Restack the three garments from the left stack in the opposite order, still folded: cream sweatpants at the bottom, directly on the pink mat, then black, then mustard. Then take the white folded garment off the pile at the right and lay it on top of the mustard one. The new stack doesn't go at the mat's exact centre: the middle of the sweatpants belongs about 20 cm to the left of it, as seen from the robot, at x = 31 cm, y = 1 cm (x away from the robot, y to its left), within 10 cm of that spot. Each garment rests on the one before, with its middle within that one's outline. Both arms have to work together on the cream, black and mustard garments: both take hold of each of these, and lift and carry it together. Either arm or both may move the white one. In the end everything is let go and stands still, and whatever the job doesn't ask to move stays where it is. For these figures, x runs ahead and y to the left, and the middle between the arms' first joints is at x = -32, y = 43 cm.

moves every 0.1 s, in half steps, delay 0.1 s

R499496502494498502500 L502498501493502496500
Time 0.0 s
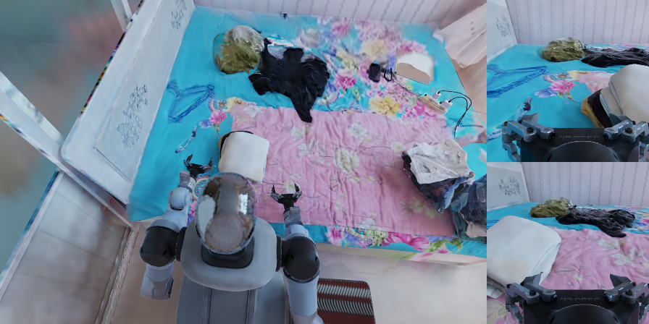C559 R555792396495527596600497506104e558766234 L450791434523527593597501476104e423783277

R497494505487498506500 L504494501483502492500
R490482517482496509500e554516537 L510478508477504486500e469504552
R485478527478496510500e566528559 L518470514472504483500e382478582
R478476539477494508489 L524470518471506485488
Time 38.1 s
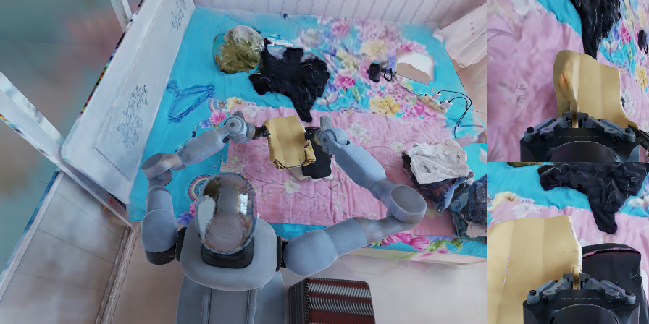C559 R587765448489577563599503514010e627688320 L540763447557568545573432510010e419735377

R551506496 L550502492502500491491
R551510496 L550508492500500494491
R557514497 L564510493500498492491
R579522493500500500491 L580514488500498492491
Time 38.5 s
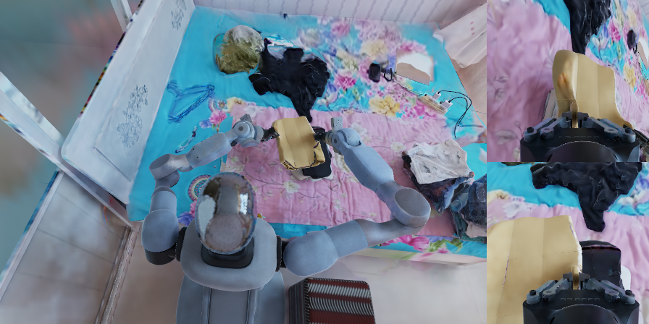C559 R598766448489577563599503515010e628686316 L551765446561564546569428510010e427737377

R551516496e500490494 L550512492
R546526495e498488501 L550516492
R553526498 L559524494501500498491
R571538493498500501491 L574532490
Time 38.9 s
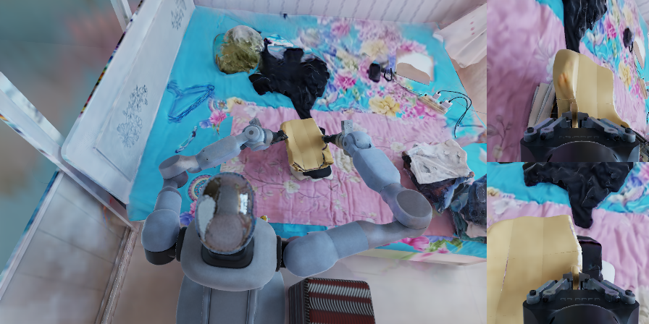C559 R609770447488576563599502516010e629686315 L562768445562563547567426510010e435739378

R546528495 L545524492
R536536496 L537530492499498498491
R531542500 L536536496e523496502
R535552492e494500516 L539544489e524494504
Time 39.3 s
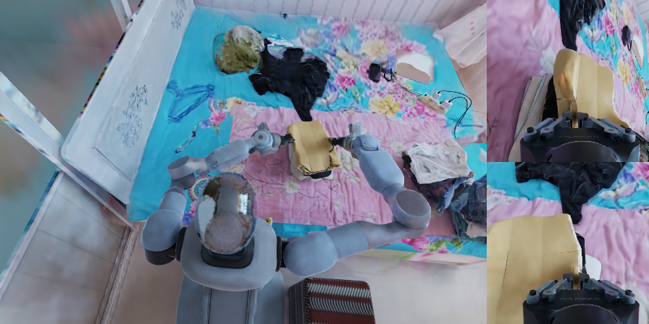C559 R617775447488576563599503516010e629687315 L569774445562562548566426511010e442741377

R526540497498498501491e494496516 L529530494
R516528498 L526518495
R512526497 L520516497
R505528495 L515520496
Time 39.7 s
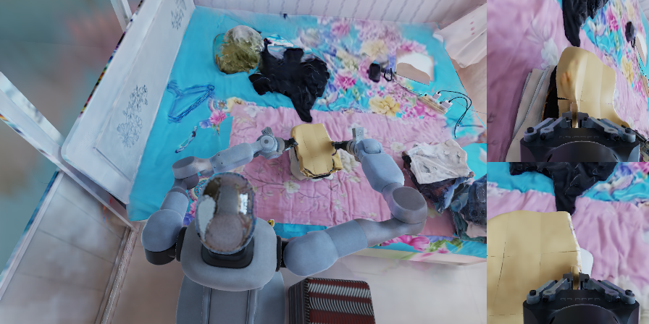C559 R623782447487577563599503516010e628687318 L574780444562562548566426511010e445740377

R501526496 L511518495e505490505
R501526496 L511514495e502488506
R501524496 L509510495
R503522495 L512510497
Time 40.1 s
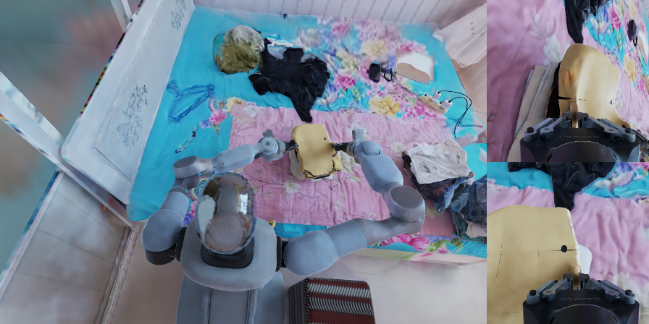C559 R623785447487577563599503517010e628688319 L575784444562562548566426511010e446740378

R503522495 L511512495
R503518495498500501528e496494509 L509508495500500500528
R501514496498500501528e496492507 L507504494500500500528e501492504
R499508496498500501523 L505500495500500500523e501492504
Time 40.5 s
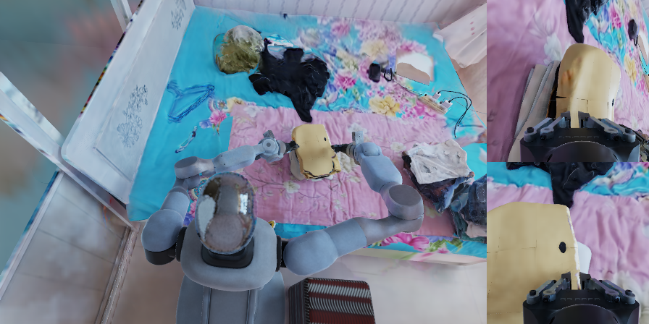C559 R624787447488577563599502516031e627688320 L576786443562563547566426512030e447740377

R495506495498500501507 L502496501502500499506
R496506495 L501496504
R495508495 L501496504
R496506495
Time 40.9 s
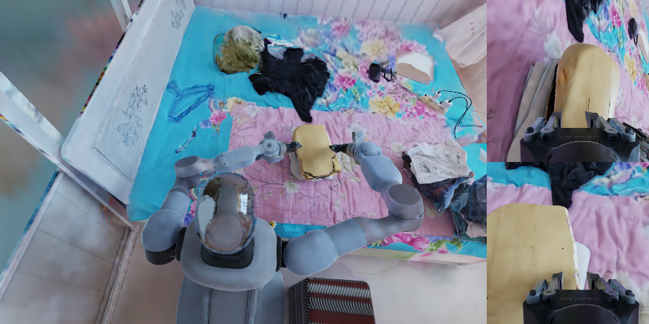C559 R624787447488577563599502516037e627688320 L576786443562562548566426511036e447739378

R497506497
R499504496
R498504499
R498502499
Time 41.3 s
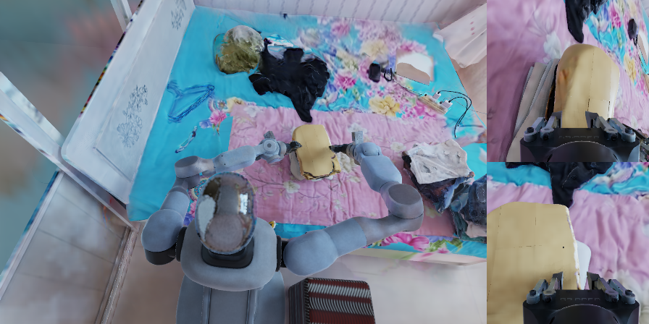C559 R623788447487577562599503516037e627687319 L576785444562562548566426511036e446739378

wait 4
R506486492500500492500 L492494492
R513470486500500484500 L484486486
R523448479504502478500 L471480479
R532440473503502474500 L468474474
R526452474502502477500 L473476476
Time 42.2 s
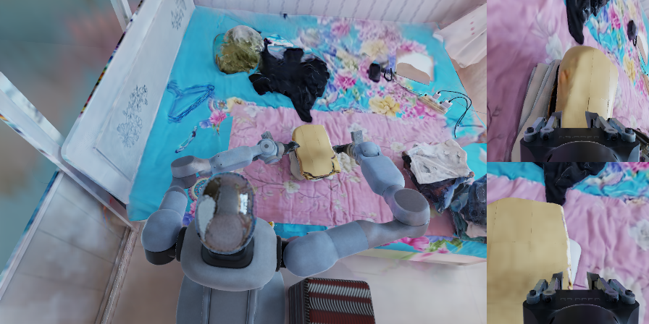C559 R628782442499578562598490515037e629686314 L572783441562562548566426511036e442739378

R529458477502500479500 L474478474e464486506
R543466467502500477500 L468478474e458486505
R554464462502504477500 L463478473
R553468465502502479516 L467480470
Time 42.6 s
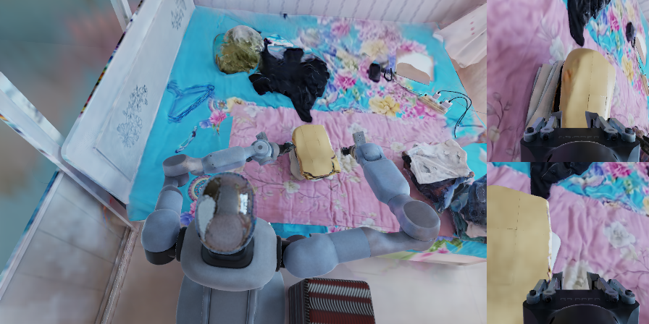C559 R637775435513577562595472514037e631686304 L566778436562562548566426511036e434737379

R555472466503500481516e506506455 L469482471
R558480463503502481511e506510455 L470482473
R537484477503502487500 L480488481
R538486479503502487512 L480490481498502501506
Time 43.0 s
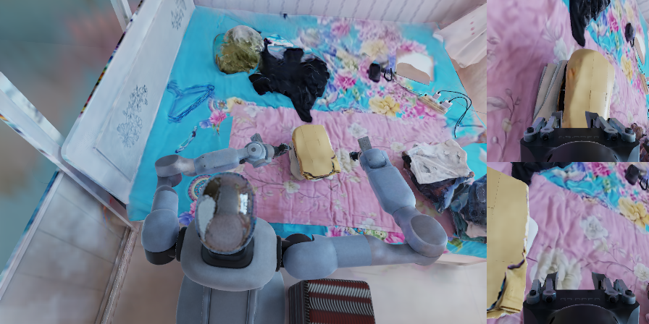C559 R648771428525574562590459513052e632688295 L560775432562562548566426511036e427737378

R555484472501502481512 L473490478498502501506
R565490463501502481509 L467486478
R538490479501502489500 L481490483
R540494481502502491513 L482492480
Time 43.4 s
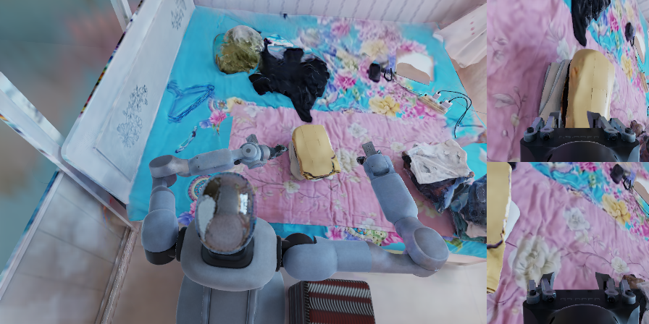C559 R658769422534571562585448513064e633694288 L555772428562562548566426511041e422736377

R556490476503500482512 L475492478
R567498465502504483509 L468490476
R540498479501502489500 L480494481
R541494483503502489513 L483496482500500500505
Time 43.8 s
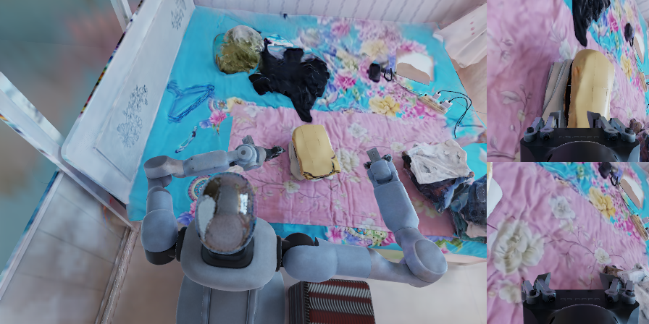C559 R668769416542566562578439512076e633701282 L551770425562562548566426511041e417736376

R558494476503502482512 L476496480500500500505
R566502469502502483508 L471494477
R545502481501502489500 L481496484
R547504483501502487512e499498490 L483496482
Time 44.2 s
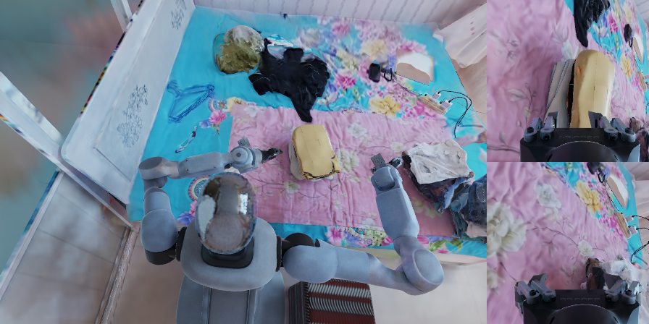C559 R680769411550560562571430510087e632707277 L546768421562562548566426510046e412735374

R561504479501502481512e499494490 L478496479
R574510469500502479509 L473494478
R548508478500502485500 L483496484
R551510482500504485505 L484498486
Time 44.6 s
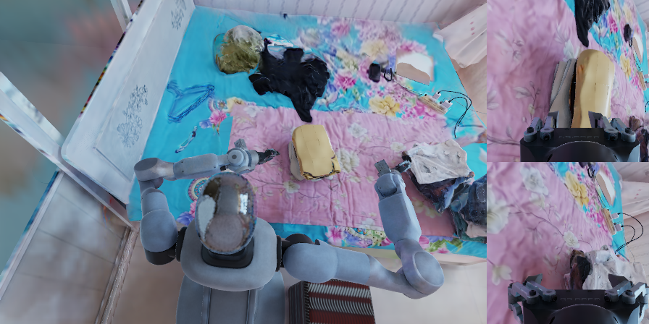C559 R691770407558553562562422510099e632706276 L542767418562562548566426510046e408735373

R562512485502502479500 L481498483
R571518478499502475500 L476496482
R543516484498502486500e504478515 L486498485
R536510494500502485500e506470529 L489500489e493510491
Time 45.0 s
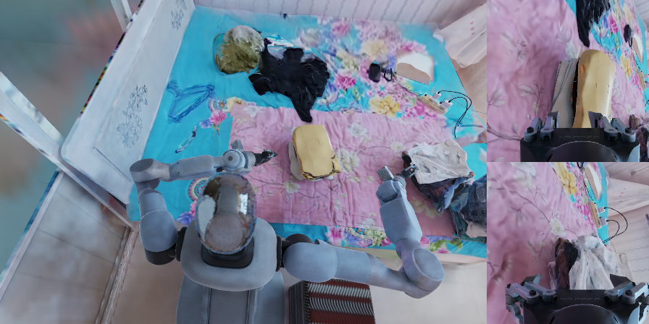C559 R700773404565545561552415509103e632705277 L539766416562562548566426510046e406734372

R537510500501502481500 L491502490
R538520496498502484500 L492500492
R532516495498500486500 L492500492
R526508497499500488500 L492502494
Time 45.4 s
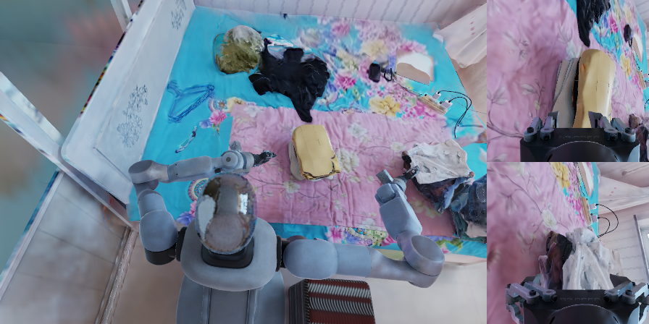C559 R707775404570538561542410508103e633699284 L538765415562562548566425510046e404735371

R518508497500502492500 L495502495
R515504502500502494500 L495502495
R513506503500500492500 L495502495
R515506502500500492500 L495504497
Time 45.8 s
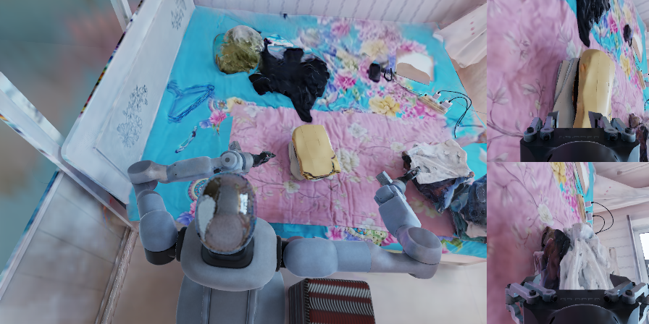C559 R710776404573533560536407508103e633697291 L537765414562562548566425510046e404735370

R515508502500500492500 L495504497
R516504504500500492500 L497504497
R510504499 L497502497
R506500498 L497502497
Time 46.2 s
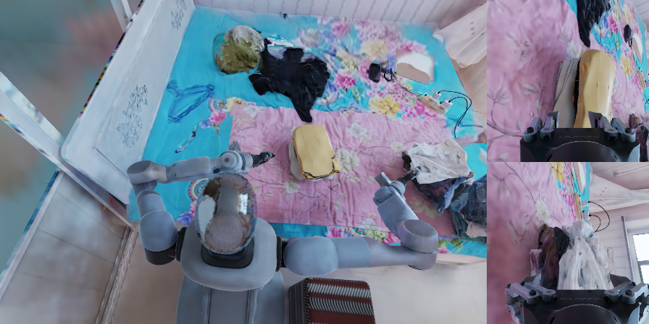C559 R712778405574530560532406508103e633695295 L537765414562562548566426510046e403735370

R504498499 L498502499
R504496501
R502496501
hold
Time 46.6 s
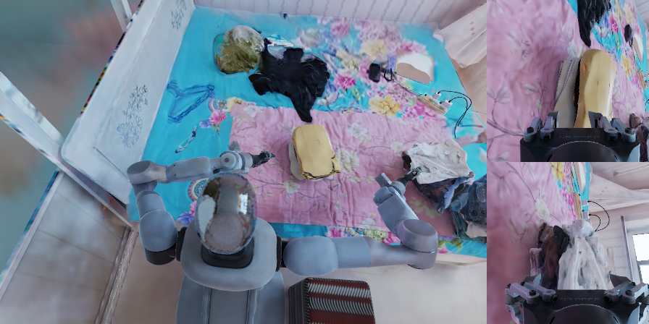C559 R713778405574530560532405508103e633695297 L536765414562562548566426511046e403735370

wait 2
R522506521
R542514540
R543510534
R549514526
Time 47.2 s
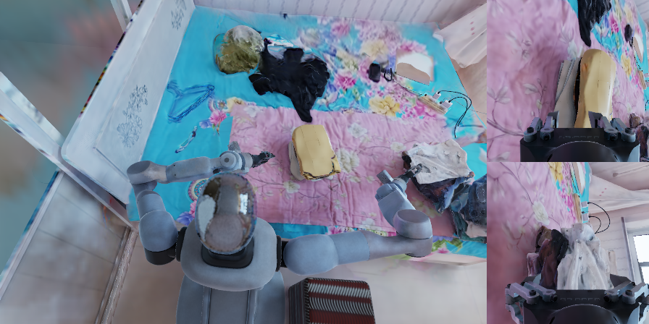C559 R718779411574530561532405508103e631695307 L536765414562562548566426511046e403735370

R557522532
R538510525
R531506514
R531512514
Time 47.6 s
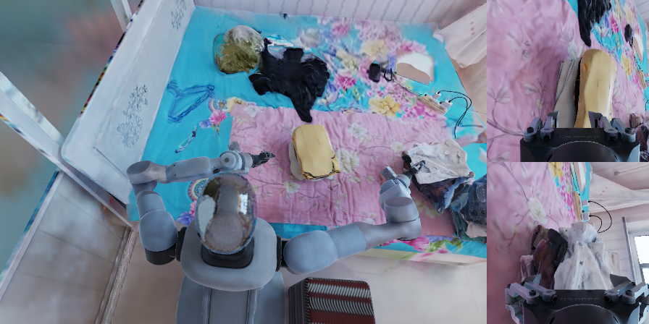C559 R725782416574530560532405508103e629698317 L536765414562562548566426511046e403735370

R521508517500500500460
R516500504499502498460
R510500499499502498460
R502502501500500500460
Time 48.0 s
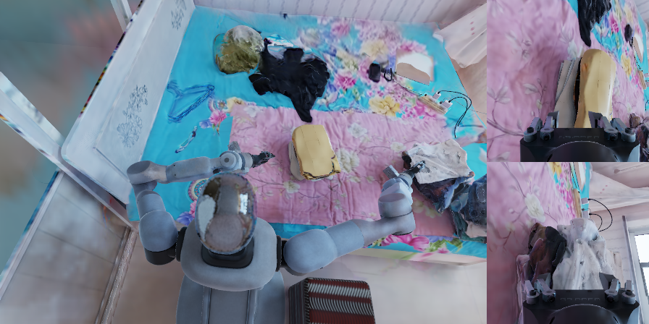C559 R728783418575529560531405507063e628701321 L536765414562562548566426511046e403735370

R502504499501500502460
R503506497498500501460
R501490496498500501460
R498474494498502501460
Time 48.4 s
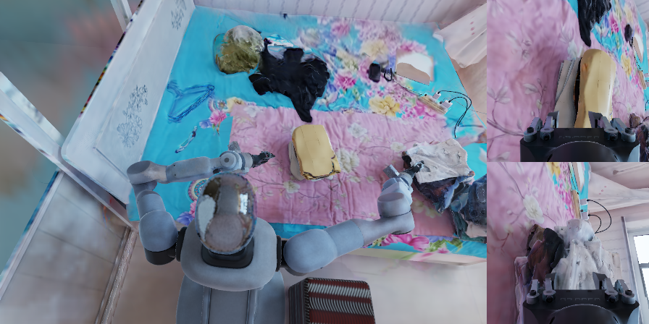C559 R728783419574529560531405508054e628701321 L536765414562562548566426511046e403735370

R499432496
R499398502e520460430
R501426504e514478446
R499472504505500503490
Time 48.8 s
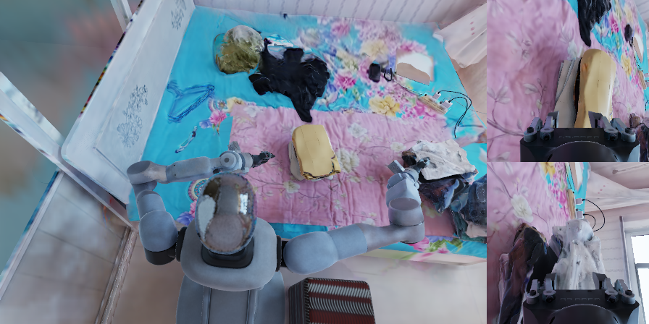C559 R729769418575529559531405508054e630695313 L536765414562562548566426511046e403735370

R495500504
R500496500
R502496499
R502494499
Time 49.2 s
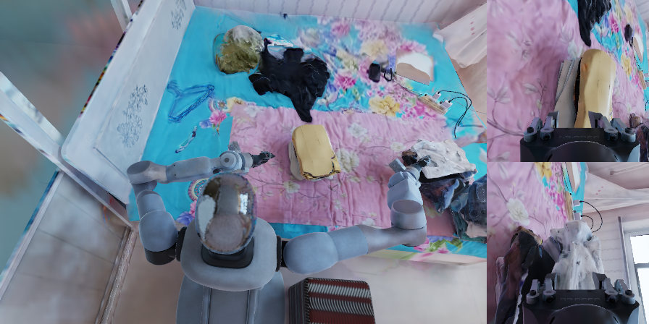C559 R728769418574530560532405508054e631695311 L536765414562562548566426511046e403735370

R502496499
hold
hold
hold
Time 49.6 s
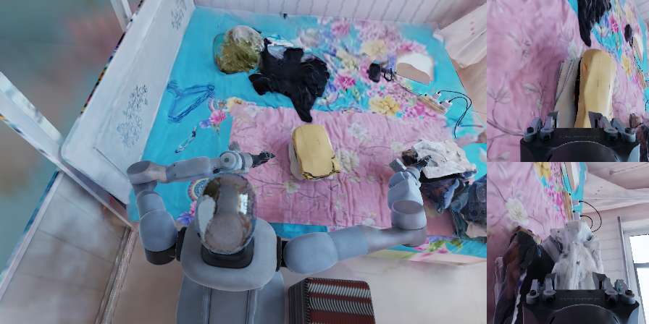C559 R728769418574530560531405508054e631695310 L536765414562562548566426511046e403735370

R485486506500498500490
R472472512500494500490
R442452529502490501490
R421440536502486501490
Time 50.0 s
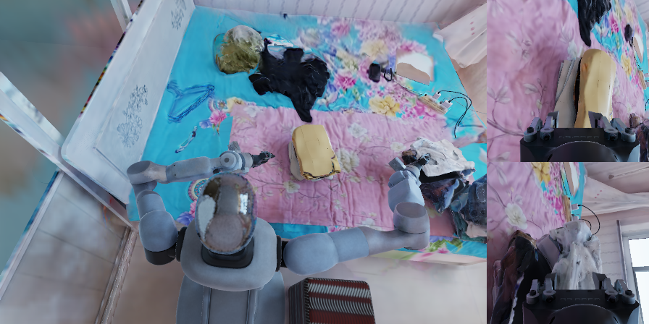C559 R723764420573530562531405509054e631693306 L536765414562562548566426511046e403735370

R416448542502486501490
R427462537502490501490
R432470533500490500490
R454478523500494500490
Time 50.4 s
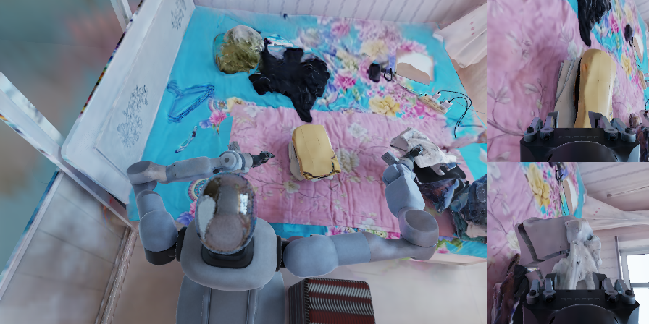C559 R709755427567529568530405511054e632691300 L536765414562562548566426511046e403735370

R455480525501494502490e501508489
R445478528500494500490e502508491
R433474535502492499490
R449486525500494500490
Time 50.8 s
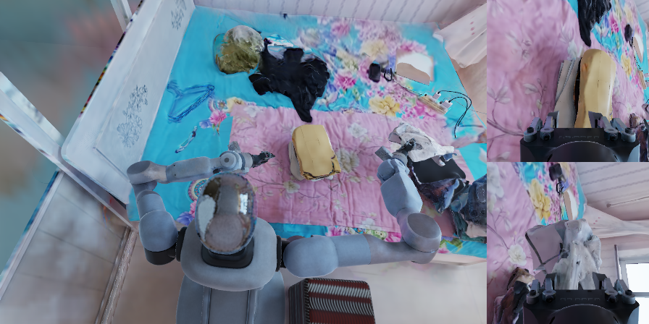C559 R699751432564530571530405513054e632692298 L536765414562562548566426511046e403735370

R451480526500494500490
R442478531500492500490
R428472541502490499490
R448480529502494499490
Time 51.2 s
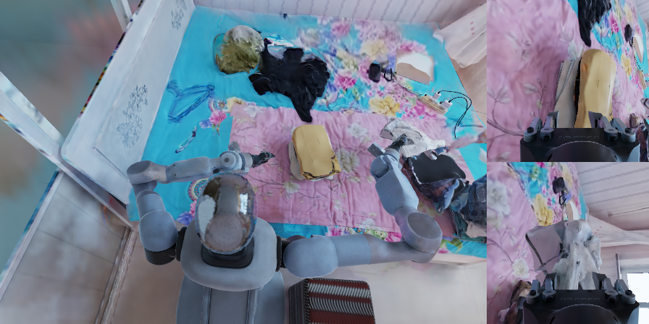C559 R690748436562530573530406514054e632691299 L536765414562562548566426511046e403735370

R449482526502494499490
R443482528500494500490
R427476537502492499490
R447478527502494499490
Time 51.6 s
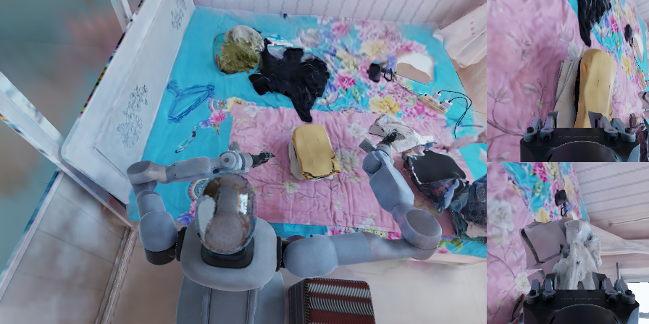C559 R680746441559530575529406515054e632690301 L536765414562562548566426511046e403735370

R450484522500494500490
R443484526500494500490
R425480535502492499490
R447484525501494498490
